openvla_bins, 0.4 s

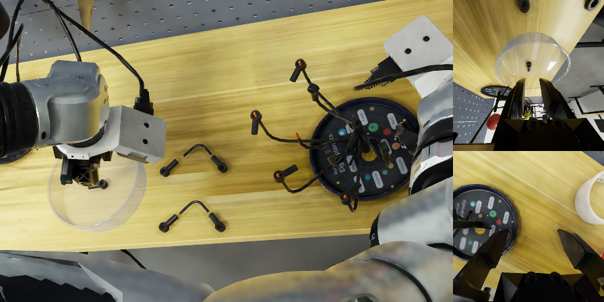R 229 -43 730, 12 -4 99, 82 -56 -12, 82. L -162 23 806, -10 47 88, 0 88 -47, 24. Camera 697, -33 -40 -85

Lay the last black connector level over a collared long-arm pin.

128 128 128 128 128 128 255 130 130 131 132 127 129 76
